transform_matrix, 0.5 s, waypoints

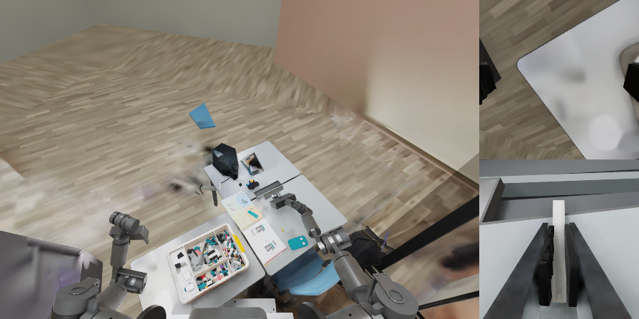R 815 -303 17, 63 30 -72, 44 -90 0, 8. L 419 539 212, 1 0 -100, 2 -100 0, 96. Camera -51 -19 1431, 66 -1 -75, -1 -100 1
right matrix: 0.646 0.437 0.626 0.815 0.313 -0.900 0.305 -0.303 0.696 -0.001 -0.718 0.017; gripper: 0.008
left matrix: 1.000 0.022 0.011 0.419 0.022 -1.000 0.005 0.539 0.011 -0.004 -1.000 0.212; gripper: 0.096

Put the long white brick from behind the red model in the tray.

right matrix: 0.627 0.439 0.644 0.831 0.308 -0.899 0.313 -0.299 0.716 0.002 -0.698 0.083; gripper: 0.006
